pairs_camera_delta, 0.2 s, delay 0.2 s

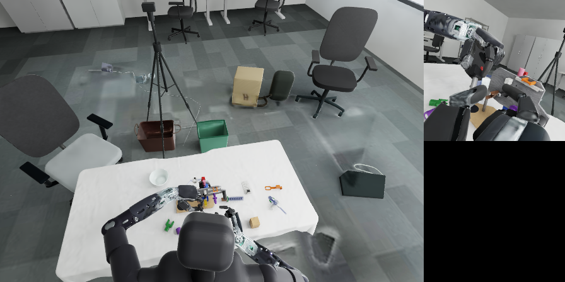R 33 332 985, -82 -50 28, 56 -77 29, 22, tips 17 19 127, 21 71 146, 6 38 86, -11 34 83, -29 33 81. L -59 323 1013, 54 65 54, 78 -62 -4, 11, tips -34 17 128, -32 63 143, -11 34 84, 6 36 82, 22 39 80. Camera 1186, 0 -63 -78

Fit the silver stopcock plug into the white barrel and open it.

R: position x=+106 y=-47 z=+17 rotation rx=+10.2 ry=+25.3 rz=-13.1 grip=+8 thumb thumb_x=+0 thumb_y=+0 thumb_z=+0 index index_x=+0 index_y=+0 index_z=+0 | L: position x=-19 y=-16 z=+13 rotation rx=+10.3 ry=-6.3 rz=+18.2 grip=-11 thumb thumb_x=+0 thumb_y=-1 thumb_z=+0 index index_x=+0 index_y=+0 index_z=+0
